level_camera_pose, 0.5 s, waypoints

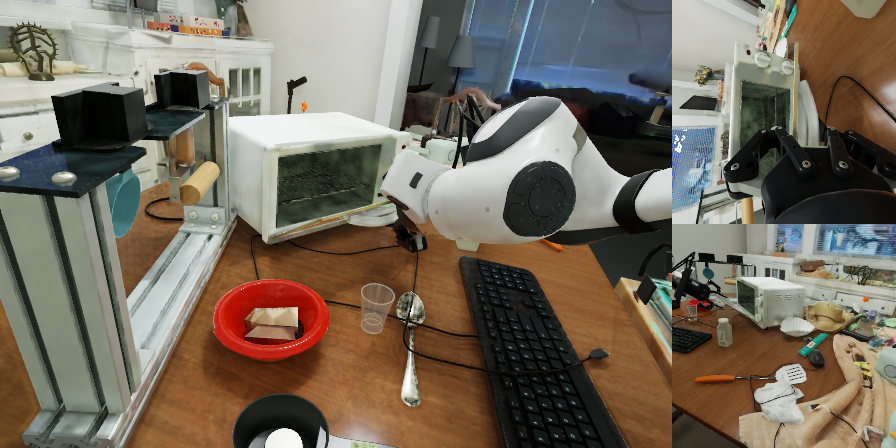R 120 264 606, -22 44 87, 31 88 -37, 51. Camera 374, 5 45 89, 99 -10 0
R530566402478544587531588463051

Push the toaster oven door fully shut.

R530575398477542588529589465052
